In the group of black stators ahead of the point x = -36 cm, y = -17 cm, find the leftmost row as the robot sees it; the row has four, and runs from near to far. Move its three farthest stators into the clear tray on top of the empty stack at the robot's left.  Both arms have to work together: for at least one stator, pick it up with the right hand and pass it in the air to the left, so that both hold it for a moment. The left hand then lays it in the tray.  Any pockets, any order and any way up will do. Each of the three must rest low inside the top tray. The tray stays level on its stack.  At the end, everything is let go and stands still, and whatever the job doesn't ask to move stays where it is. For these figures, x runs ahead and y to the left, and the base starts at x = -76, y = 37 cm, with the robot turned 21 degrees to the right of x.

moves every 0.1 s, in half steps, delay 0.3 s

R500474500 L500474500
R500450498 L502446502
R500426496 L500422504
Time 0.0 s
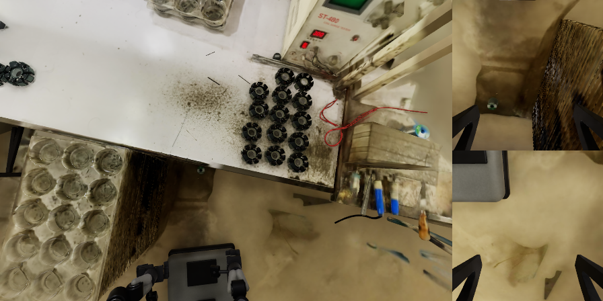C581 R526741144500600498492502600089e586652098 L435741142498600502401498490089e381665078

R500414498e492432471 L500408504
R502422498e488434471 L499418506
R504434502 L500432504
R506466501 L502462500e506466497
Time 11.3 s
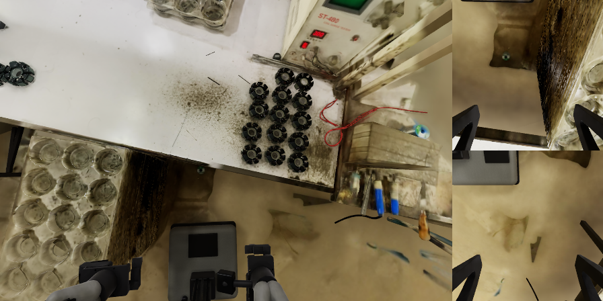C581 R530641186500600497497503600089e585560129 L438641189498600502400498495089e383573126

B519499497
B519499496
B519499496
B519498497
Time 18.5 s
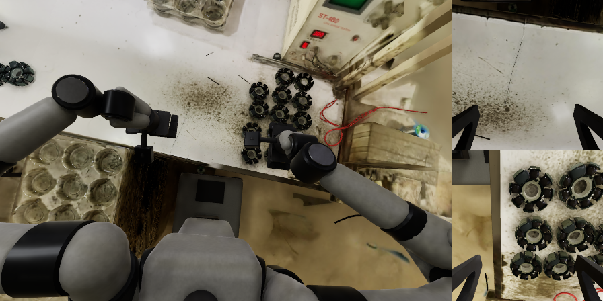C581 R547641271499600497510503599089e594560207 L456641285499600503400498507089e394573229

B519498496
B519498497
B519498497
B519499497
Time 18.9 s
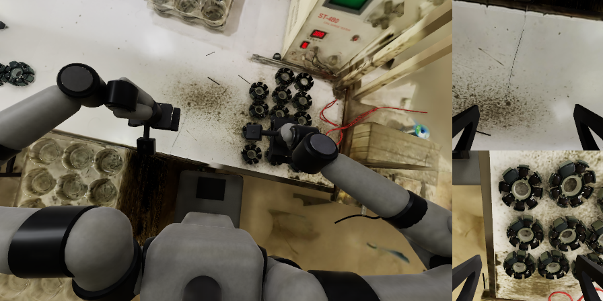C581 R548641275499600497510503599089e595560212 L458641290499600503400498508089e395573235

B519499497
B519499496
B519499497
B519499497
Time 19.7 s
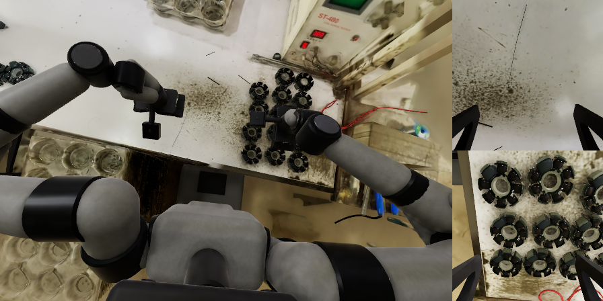C581 R551641284499600497512503599089e597560220 L460641301499600503400498509089e397573246

B505499500
hold
hold
hold
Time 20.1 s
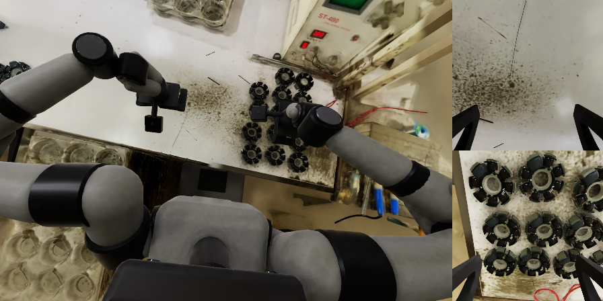C581 R552641288499600497512503599089e597561223 L461641304499600503401498510089e397573250

R497502525500496500500
R496504551500492500500
R492508584502488500500 L526502497500490500500
R485514596500484500500 L553506492500482500500
R482516605500482500500e478524581 L603510482498472498500
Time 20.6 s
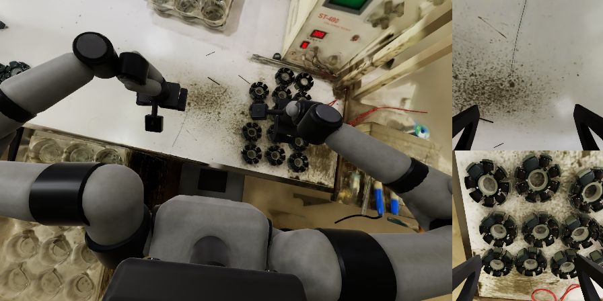C581 R552642293500600498510502599089e597562228 L462641304499600503401498510089e398574251

R480516603500482502500e473526578 L629512481498462496500e536540562
R480512603500482502500 L644514477500460496500e553542576
R480510605500482500500 L642504489506460497500
R483514593500484500500 L646500489506460497500
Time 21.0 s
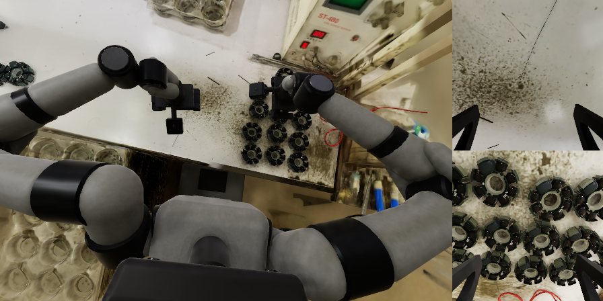C581 R551645314500600499500501600089e593568242 L478645301498600499401498487089e402581258

R482514583500484500500 L646510477500460496500
R485510562500488500500 L647510479500460496500e631520585
R488508548498492500500 L643508485502458498500e646496577
R490504521 L638510488504464498500
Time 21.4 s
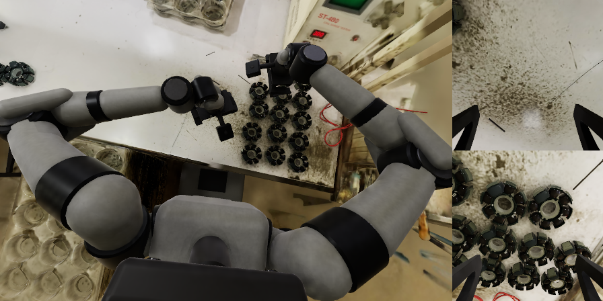C581 R549647334500600501489499599089e588574254 L505649297498600499410498456089e418591274

R495502507 L631520484502466496500
R498500496 L587544484500474498500e605510520
L555554487500482498500e569506508
L522552497500490500500
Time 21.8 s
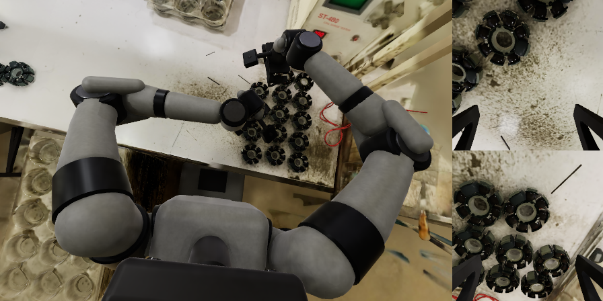C581 R547648340500600501486499599089e584577260 L531653295499600499428499431089e443596286

Re494486501 L508544503
Re494486501 L502538498
L500534500e506500499
R497498504 L502520504e506490501
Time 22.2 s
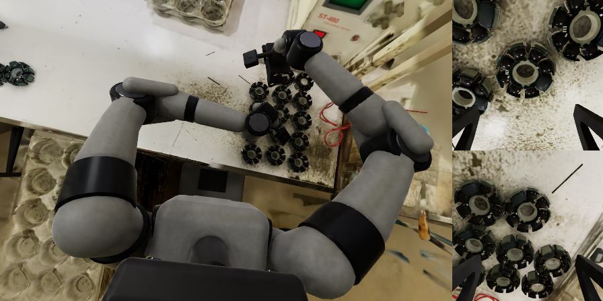C581 R548648340501600500486500599089e584577260 L538663294500600499434499425089e455599288

L502512502
L502504504
hold
hold
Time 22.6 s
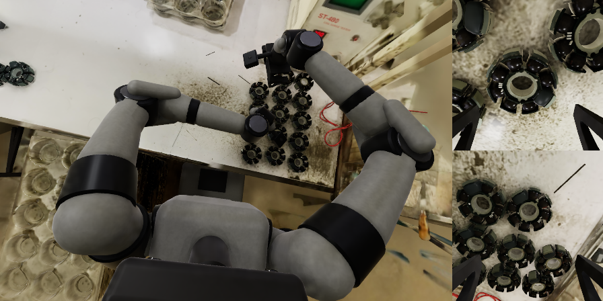C581 R548648340501600500486500599089e584576260 L538669293500600499434499425089e455600287

hold
hold
hold
hold
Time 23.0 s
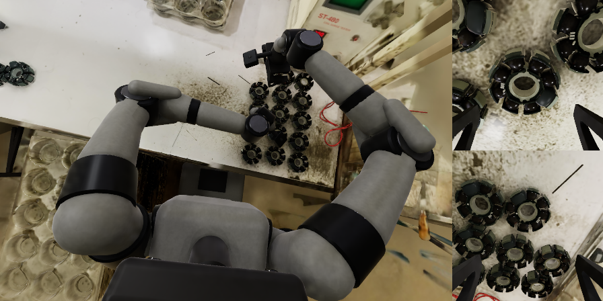C581 R548648340500600500486500599089e583576260 L538669294500600499434500425089e456600287

hold
L506502499
L510506499
L510510499
L506516497
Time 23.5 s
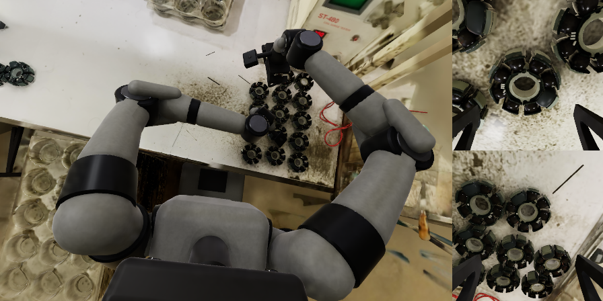C581 R548648340500600500486500599089e583576260 L538670294500600499434499425089e456601287

L500518498
L502516500
L502514500
L502514502
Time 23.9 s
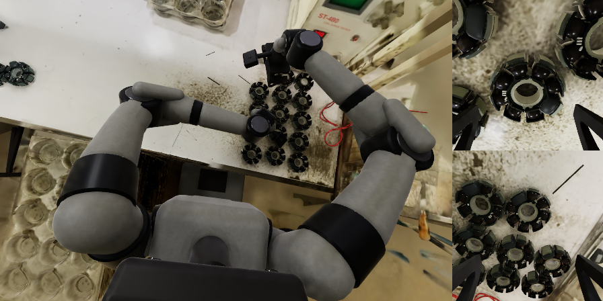C581 R548648340500600500486500599089e583576260 L539673293500600499434499425089e457602287

L502514502
L502516504
L504516502
L504514502e506502499
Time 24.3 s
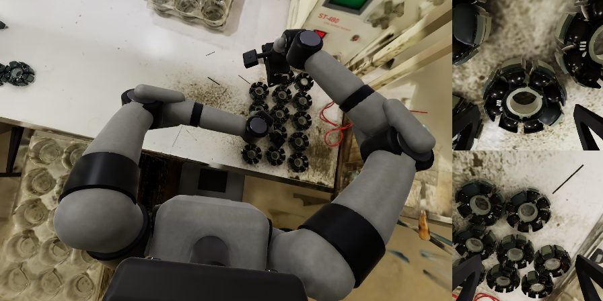C581 R548648340500600500486500599089e583576260 L539676293499600498434498425089e457604286

L504512502
L502510500
L502506500
L502506498
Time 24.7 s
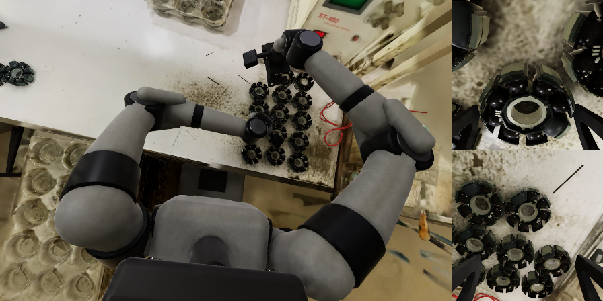C581 R548648340500600500486500599089e583576260 L539680294500600499434499425089e458606286

hold
hold
hold
hold
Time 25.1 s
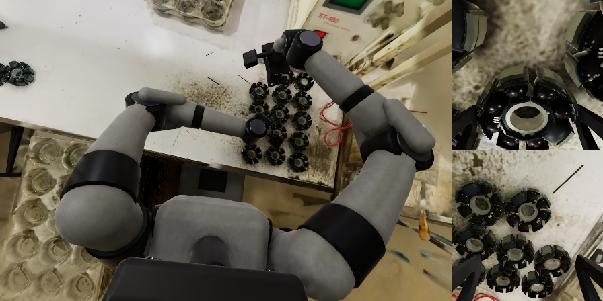C581 R548648340500600500486500599089e583576260 L539681294500600499434499425089e458606286

L502498500502502500460
L502498500502502500460
L500498500500500500460
L500498502500500500460
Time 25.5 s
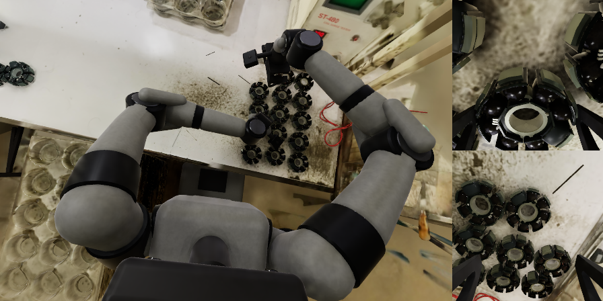C581 R548648340500600500486500599089e583576260 L539681293500600499434499425083e458606286

L500498502500500500460
hold
hold
L500494500
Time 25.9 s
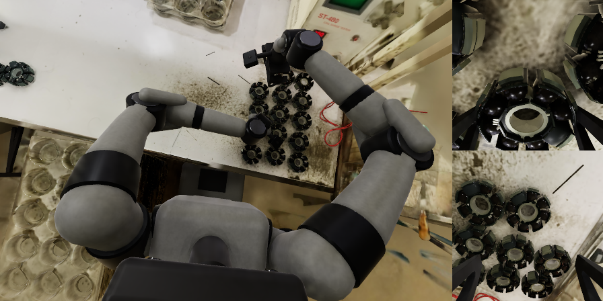C581 R548648340500600500486500599089e583576260 L539681293500600499434499425083e458605286

L500490502
L500474502
L500460500
L500412500
L497372504
L470364522502494498490
L443378531502490500490
L398428543500478504490e414426488
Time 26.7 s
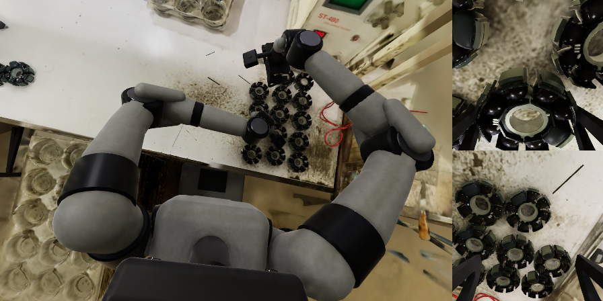C581 R548648340500600500486500599089e583576260 L539667293500600498433499426083e455598287

L380458553502470502490e401442478
R500502498500492500500 L368482560502464502490
R500504498500482500500 L371486562502464500490
R502510500500470500500e501494496 L372492556500466500490
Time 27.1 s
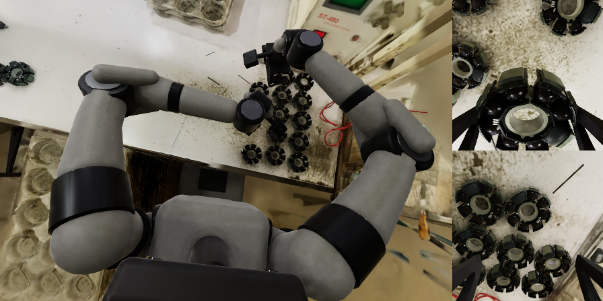C581 R548648340500600500486500599089e583576260 L524651299500600499441499419083e442586286

R508516501502464498500e502498498 L371496550498468500490
R510518501502462498500 L371496546500468498490
R506514501502460500500 L368494544500468498490
R508518501500460498500 L365494531500468500490e429466434
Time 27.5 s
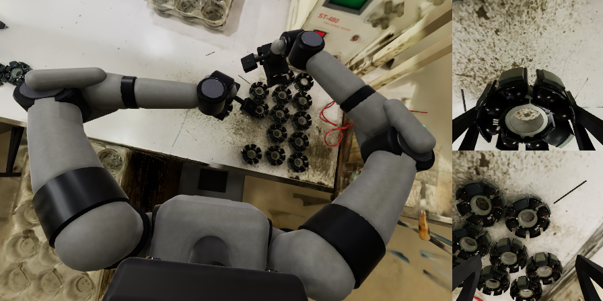C581 R546650339499600499466500594089e584576260 L498650311499600499461499408083e423581277

R506514503502460498500 L364494521500468500490e437460429
R504512503502460500500 L364492505500480500490
R499514504502458500500 L363488497502490500490
R502516504502460500500 L364492472
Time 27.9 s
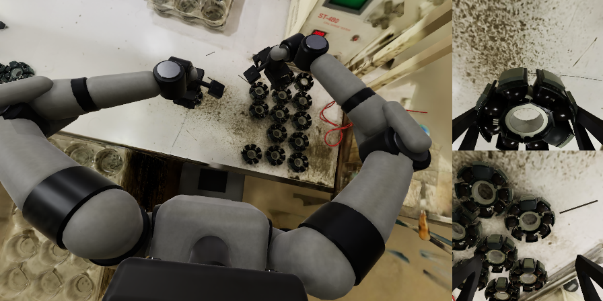C581 R547654339501600499440501580089e584578260 L472651317500600498482498402083e409576264

R500516504500460500500 L366490460
R499514504500462500500 L376490441
R499514504502464500500 L380490426
R498514502502470500500 L392492410
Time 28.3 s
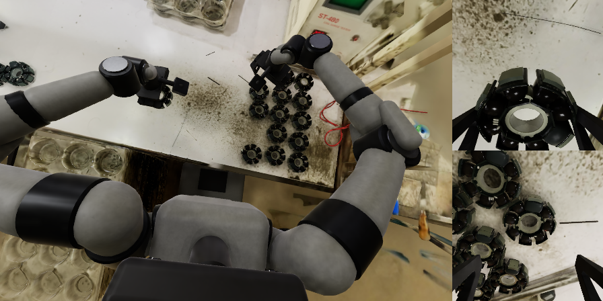C581 R547657339500600499418501558089e582581262 L446650313501600499485499401083e400566246

R500512504500476500500 L400488406
R500524504500488500500 L405484403
R499538504 L408482405
R498542500 L409482402e543470390
